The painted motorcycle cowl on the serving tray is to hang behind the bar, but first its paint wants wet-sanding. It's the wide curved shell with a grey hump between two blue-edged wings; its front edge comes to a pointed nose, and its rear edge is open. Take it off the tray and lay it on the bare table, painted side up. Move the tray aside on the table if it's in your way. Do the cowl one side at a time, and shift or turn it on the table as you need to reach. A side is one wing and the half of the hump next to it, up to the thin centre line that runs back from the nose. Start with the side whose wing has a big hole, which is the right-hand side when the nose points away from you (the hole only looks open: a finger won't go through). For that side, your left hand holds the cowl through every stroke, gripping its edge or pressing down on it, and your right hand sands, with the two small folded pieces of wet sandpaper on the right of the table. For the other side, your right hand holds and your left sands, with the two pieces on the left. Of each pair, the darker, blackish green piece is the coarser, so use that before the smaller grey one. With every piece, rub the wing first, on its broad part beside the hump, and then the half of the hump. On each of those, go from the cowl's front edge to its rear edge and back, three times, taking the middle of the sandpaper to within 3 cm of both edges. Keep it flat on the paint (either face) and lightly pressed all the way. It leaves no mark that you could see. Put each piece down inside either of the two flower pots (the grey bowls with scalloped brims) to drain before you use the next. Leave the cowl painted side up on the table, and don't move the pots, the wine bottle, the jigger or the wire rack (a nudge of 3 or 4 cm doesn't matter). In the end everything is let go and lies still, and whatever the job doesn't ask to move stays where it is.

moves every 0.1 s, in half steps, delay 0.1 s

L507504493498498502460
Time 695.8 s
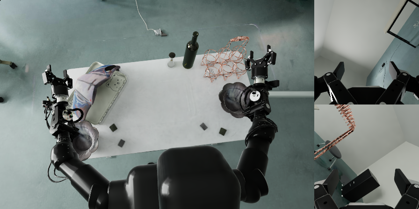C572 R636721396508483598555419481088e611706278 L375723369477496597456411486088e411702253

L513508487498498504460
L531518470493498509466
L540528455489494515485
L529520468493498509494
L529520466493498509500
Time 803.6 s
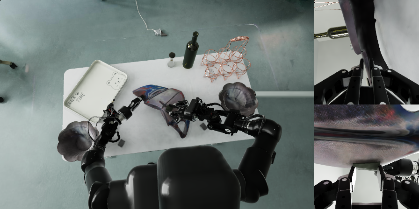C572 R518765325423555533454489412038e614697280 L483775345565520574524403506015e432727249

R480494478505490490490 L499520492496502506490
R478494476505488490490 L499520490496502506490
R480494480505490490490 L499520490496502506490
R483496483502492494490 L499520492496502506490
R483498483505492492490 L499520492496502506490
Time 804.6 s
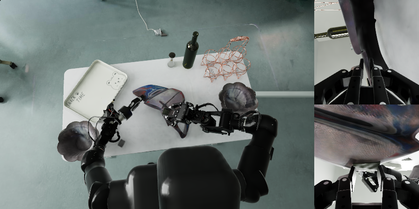C572 R513765320430564533462506408038e610694284 L483775345565521574524403506015e432727249

R495502494 L499520490496502506490
R497502494 L499520490496502506490
R497502494 L499520492496502506490
R497502494 L499520492496502506490
R497502494 L499520490496502506490
R497502494 L499520490496502506490
R497502494 L499520492496502506490
R497502494 L499520492496502506490
R497502494 L499520490496502506490
R497502494 L499520490498502506490
R497502494 L499520492498502506490
R497502494 L499520492496502506490
R497502494 L499520490496502506490
R497502494 L499520490496502506490
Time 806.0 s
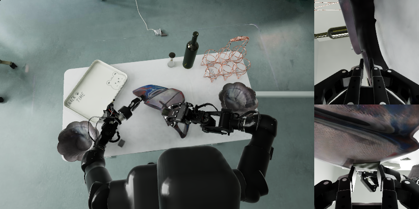C572 R512765320430564532463506407038e610694284 L483775345565520574523403506014e433727249

R497502494 L499520492495502508490
R497502494 L499520492496502506490
R497502494 L499520490498502506490
R497502494 L499520490498502506490
R497502494 L499520492496502506490
R497502494 L499520492496502506490
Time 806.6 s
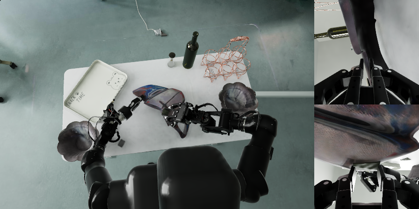C572 R512765320430564532463506407038e610694284 L483775345565521573524403506015e433727249

R497502494 L499520490496502506490
R497502494 L499520490496502506490
R497502494 L499520492496502506490
R497502494 L499520492496502506490
R497502494 L499520490496502506490
R497502494 L499520490498502506490
R497502494 L499520492498502506490
R497502494 L499520492496502506490
R497502494 L499520490496502506490
R497502494 L499520490496502506490
R502502498504502500490 L499520492496502506490
R506502504508506503490 L499520492496502506490
R511504511501510506490 L499520490496502506490
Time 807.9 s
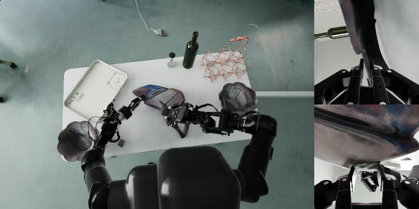C572 R512765320430563534462507408038e610695284 L483775345565520573524403506015e433727249

R515504515497510510490 L499520490496502506490
R518504522495512512490 L499520492496502506490
R522506524495512510490 L499520492496502506490
R526506524493512507490 L499520490496502506490
R526508524493512507490 L499520490496502506490
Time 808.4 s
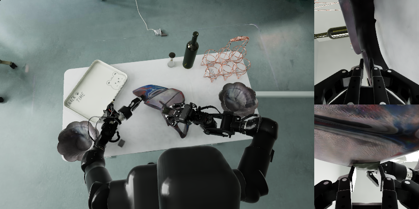C572 R514765322426557537455500411038e612697281 L483775345565520573524403506015e433727249

R526508526496512506490 L499520492496502506490
R526508524496512506490 L499520492498502506490
R526508524496512504490 L499520490498502506490
R530510527496514502490 L499520490496502506490
R524508522496512504490 L499520490495502508490
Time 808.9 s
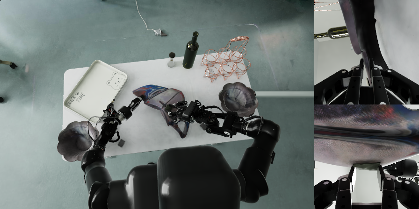C572 R517765326426554540448492415038e614699279 L483775345565520573523403506014e433727249

R524508522496510504490 L499520492496502506490
R526508524496510502490 L499520492498502506490
R526510524496512502490 L499520490498502506490
R524508522496512502490 L499520490496502506490
R524508520494512501490 L499520490496502506490
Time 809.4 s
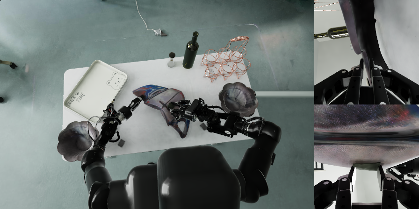C572 R521766330426552543443486419038e615700278 L483775345565520573524403506015e433727249

R526510522496512502490 L499520492496502506490
R523508518496510502490 L499520492496502506490
R523508518496510502490 L499520490496502506490
R523508518496510500490 L499520490498502506490
R521508518498510500490 L499520492498502506490
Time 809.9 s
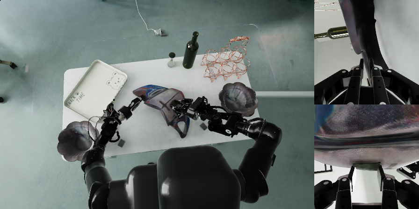C572 R525767334429552547437481425038e616700277 L483775345565520573524403506015e433727249

R523508518498510500490 L499520490496502506490
R525510518498510502490 L499520490496502506490
R525510518496512502490 L499520492496502506490
R525510518496512504490 L499520492496502506490
R523510518496510504490 L499520490496502506490
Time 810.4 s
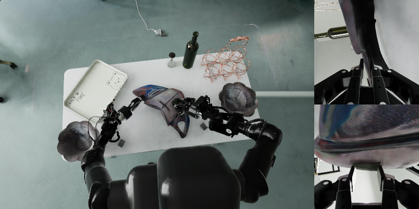C572 R529769338431552551432477430038e617701276 L483775345565520573524403506015e433727249

R523510516494510505490 L499520490496502506490
R521510516494510505490 L499520492496502506490
R521510516494510505490 L499520492498502506490
R521512514493510507490 L499520490498502506490
R519512512493510507490 L499520490496500506490
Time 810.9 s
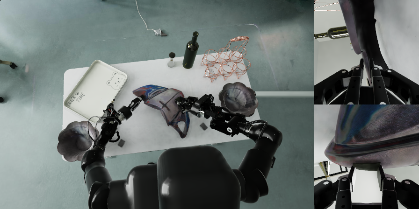C572 R533770341432550553428469437038e617703275 L483775345565520573523403506014e433727249

R519512512493510507490 L499520490495502508490
R523514516493512507490 L499520490496502506490
R528518520491512509490 L499520492498502506490
R521516514487508513490 L499520492498502506490
R519514512483508517490 L499520490496502506490
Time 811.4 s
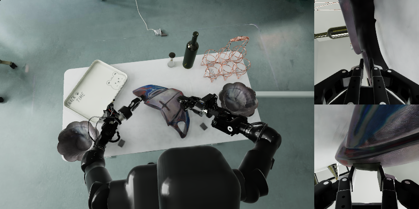C572 R537772344431547555428457446038e617705273 L483775345565520574524403506015e433727249

R517514509483506517490 L499520490496502506490
R513514507485504513490 L499520492496502506490
R509510507489504509490 L499520492496502506490
R508510505489502511490 L499520490496502506490
R508510505489502517490 L499520490496502506490
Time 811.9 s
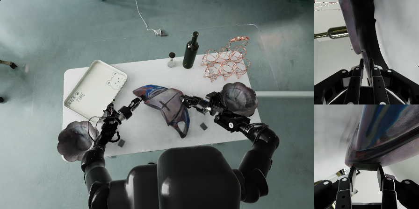C572 R541775346427545551432442455038e616708272 L483775345565520574524403506014e433727249

R509510507486502519490 L499520492496502506490
R506508504491500513490 L499520492496502506490
R500504504 L499520490496502506490
R494500501 L499520490496502506490
R494500500 L499520492496502506490
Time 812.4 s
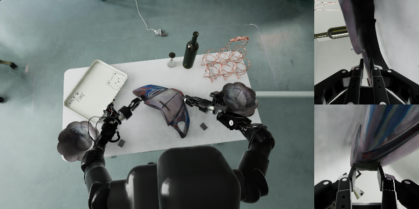C572 R543777347423541549439432460038e614711272 L483775345565521573524403506014e432727249

R494500500 L499520492498502506490
R494498500 L499520490498502506490
R494498498 L499520490496502506490
R494498498 L499520490496502506490
R494498498 L499520492496502506490
R494498498 L499520492496502506490
R494498498 L499520490496502506490
R494498498 L499520490496502506490
R494498498 L499520492496502506490
R494498498 L499520492496502506490
R494498498 L499520490496502506490
R494498498 L499520490498502506490
R490492495502496502490 L499520492498502506490
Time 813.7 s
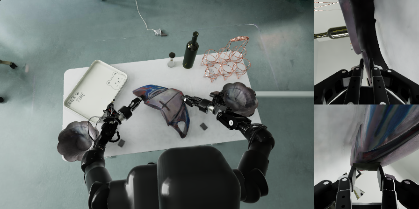C572 R543777348423541549438432461038e614710272 L483775345565520573524403506014e432727249

R487486491504492502490 L499520492496502506490
R483482489510492495490 L499520490495502508490
R479482488517492487490 L499520490495502508490
R477480486519492484490 L499520490498502506490
R475480486519492484490 L499520492496502506490
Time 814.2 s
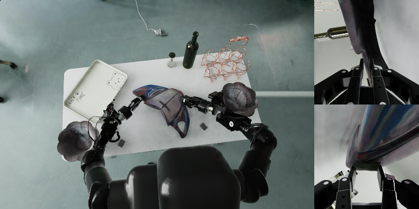C572 R541775346424543549435440453038e615709272 L483775345565521573524403506015e432727249

R473478484517490485490 L499520492496502506490
R475482484513490487490 L499520490496502506490
R475484484511490489490 L499520490496502506490
R475484484509490491490 L499520492496502506490
R475486484509488493490 L499520492496502506490
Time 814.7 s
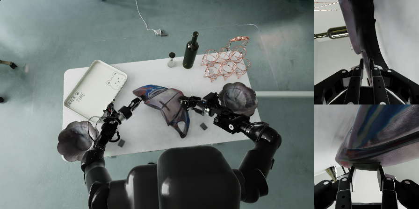C572 R537772343427547550431456442038e617705273 L483775345565521573524403506015e432727249

R475486484509488493490 L499520490496502506490
R473486484509490493490 L499520490496502506490
R473486482506490495490 L499520492496502506490
R477488482506490495490 L499520492498502506490
R479490484507490493490 L499520490498502506490
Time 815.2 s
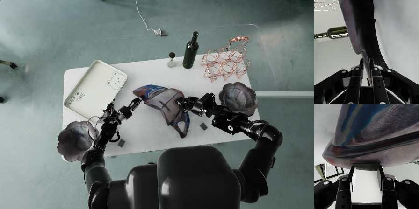C572 R533770340427549548433465435038e617703275 L483775345565521573524403506015e432727249

R477490484506490495490 L499520490496502506490
R477490482506488497490 L499520492496502506490
R477490482504488498490 L499520492496502506490
R477490482502490498490 L499520490496502506490
R477490482504490498490 L499520490496502506490
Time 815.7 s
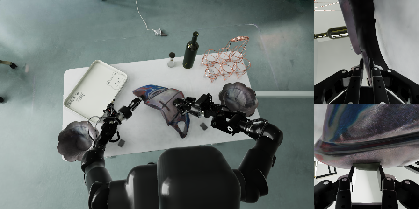C572 R529769337426551545437472428038e617701276 L483775345565521573524403506015e432727249

R477492482504490500490 L499520492496502506490
R477492482504490500490 L499520492496502506490
R476492480504488500490 L499520490496502506490
R474492478504488498490 L499520490496502506490
R476492478504488498490 L499520492496502506490
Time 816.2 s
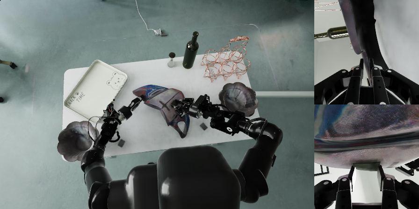C572 R526767334424551542441476423038e617700277 L483775345565521573524403506015e432727249

R476492478504488498490 L499520492498502506490
R478492478504490496490 L499520490498502506490
R476492478504490496490 L499520492496502506490
R476492478504488498490 L499520492496502506490
R478494480504488498490 L499520490496502506490
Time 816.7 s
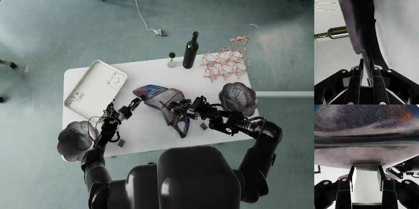C572 R522766330423552538446481418038e616699278 L483775345565520573524403506015e433727249

R476494476504488496490 L499520490496502506490
R476494474504488496490 L499520492496502506490
R478494476504488496490 L499520492496502506490
R480494478504488494490 L499520490496502506490
R480494478505490492490 L499520490496502506490
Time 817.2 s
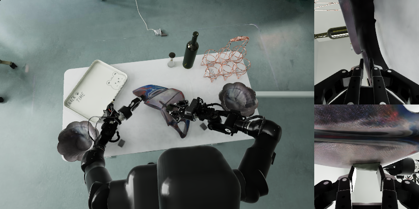C572 R518765326423554534453487413038e615698279 L483775345565521573524403506015e432727249

R478494478507490491490 L499520492496502506490
R478494476507488491490 L499520492498502506490
R478496476505488490490 L499520490498502506490
R482496480503490492490 L499520490496502506490
R484496481502492494490 L499520492496502506490
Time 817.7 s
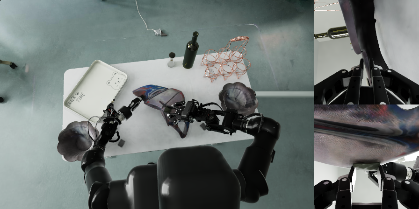C572 R515765323426559531458496409038e613696282 L483775345565520573524403506015e433727249

R484500481505492490490 L499520492496502506490
R483502483509492489490 L499520490496502506490
R484502481509494487490 L499520490496500506490
R485502483505496492490 L499520492496500506490
R489502485 L499520492498502506490
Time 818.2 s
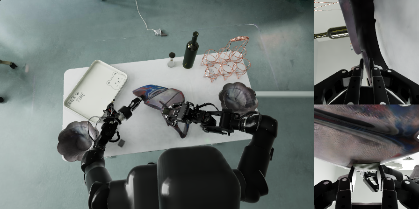C572 R513765321430564533462506408038e611694284 L483775345565521573524403506015e432727249

R497504492 L499520492498502506490
R497502492 L499520492496502506490
R497502492 L499520490496502506490
R497502492 L499520490496502506490
R497502494 L499520492496502506490
R497502494 L499520492496502506490
R497502492 L499520490496502506490
R497502492 L499520492496502506490
R497502494 L499520492496502506490
R497502494 L499520490496502506490
R497502492 L499520492496502506490
R497502492 L499520492496502506490
R497502494 L499520490496502506490
R502502498502502502490 L499520492498502506490
R506502504506506502490 L499520492498502506490
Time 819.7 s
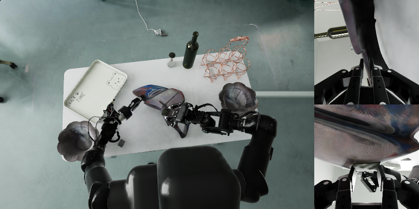C572 R512765320430564533462507408038e610695284 L483775345565520573523403506014e432727249

R511502509501508506490 L499520490496502506490
R515504515497510510490 L499520490495502508490
R520504522495512512490 L499520492495502508490
R522506524495512512490 L499520492496502506490
R524506524493512509490 L499520490496502506490
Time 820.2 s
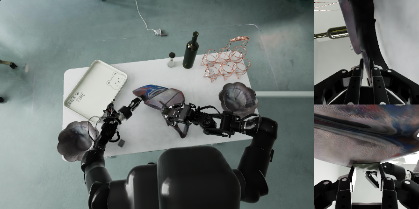C572 R513765322427558537456502410038e612697282 L483775345565521573524403506015e432727249

R524506524493512507490 L499520492498502506490
R526508524496512506490 L499520492498502506490
R526508524496512504490 L499520490496502506490
R524506524496512504490 L499520490496502506490
R524506522496512504490 L499520492496502506490
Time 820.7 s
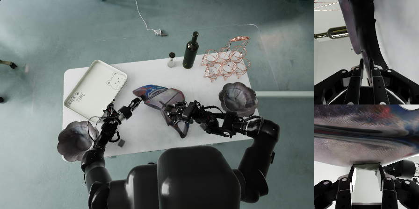C572 R517765326426554539449493414038e614699279 L483775345565521573524403506015e432727249

R524506522496510504490 L499520492496502506490
R524508522496510504490 L499520490496502506490
R524508524496512502490 L499520490496502506490
R522508520496512502490 L499520492496502506490
R524508522496510502490 L499520492496502506490
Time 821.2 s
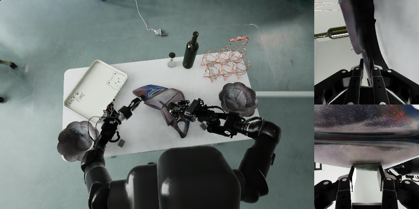C572 R520766329426553543444487418038e615700278 L483775345565521573524403506015e432727249

R524508522496510502490 L499520490496502506490
R524508520496512502490 L499520492498502506490
R523508518496512502490 L499520492498502506490
R522508520496510502490 L499520490496502506490
R522508520496510502490 L499520490496502506490
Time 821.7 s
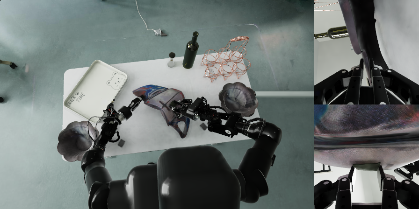C572 R524767333428552546438482424038e616701277 L483775345565520573524403506015e433727249

R524508520498510500490 L499520492496502506490
R523508518498510500490 L499520492496502506490
R525510518498512502490 L499520490496502506490
R525510518498512502490 L499520490496502506490
R525510518496510504490 L499520492496502506490
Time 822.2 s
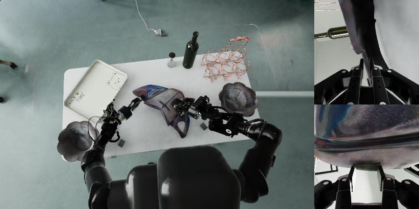C572 R528768337430552550433478429038e617702276 L483775345565521573524403506015e432727249

R525510518494510503490 L499520492496502506490
R525512518494512503490 L499520492496502506490
R521510516494510505490 L499520490496502506490
R519510514493510507490 L499520490496502506490
R519510514495510508490 L499520492498502506490
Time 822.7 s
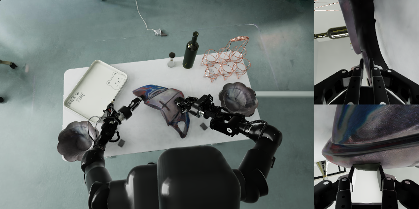C572 R532770341432551553429471436038e617703275 L483775345565521573524403506015e432727249

R519510512495510508490 L499520492498502506490
R519512514493510507490 L499520490496502506490
R523514516491510507490 L499520490496502506490
R529518518489512509490 L499520492496502506490
R519514512487508515490 L499520492496502506490
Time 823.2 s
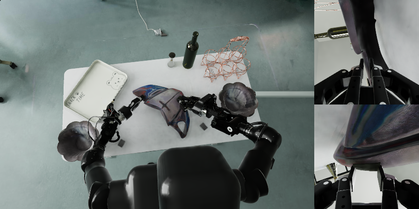C572 R537772344432548555427461444038e617705273 L483775345565520573524403506015e433727249

R517512511483508517490 L499520490496502506490
R517514509483506515490 L499520490496502506490
R513512507487504513490 L499520492496502506490
R509510507489504509490 L499520492496502506490
R507510507489502513490 L499520490496502506490
